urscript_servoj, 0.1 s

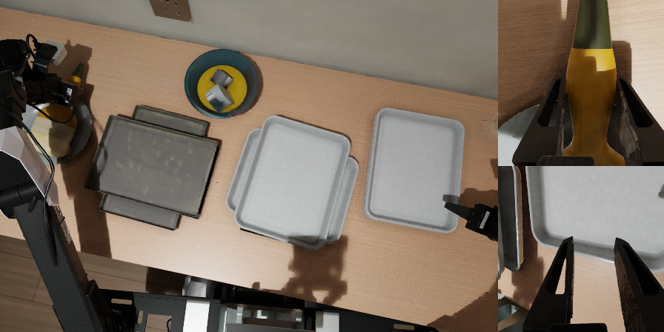R joints -27 94 -62 43 41 -12, 295 -358 115, 40 48 -78, -9 -83 -55, 28. L joints 22 145 -132 48 -19 31, 520 495 24, 44 -11 -89, -24 -97 1, 34. Camera 184 44 865, 21 2 -98, 8 -100 0
servoj([-0.4768, 1.6325, -1.0826, 0.7435, 0.7139, -0.2015]) # right
rq_move(180) # right
servoj([0.3922, 2.5234, -2.3112, 0.8395, -0.3290, 0.5419]) # left
rq_move(164) # left

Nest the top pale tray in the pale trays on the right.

rq_move(178) # right
servoj([0.4144, 2.3303, -2.1120, 0.6902, -0.4185, 0.5311]) # left
rq_move(255) # left
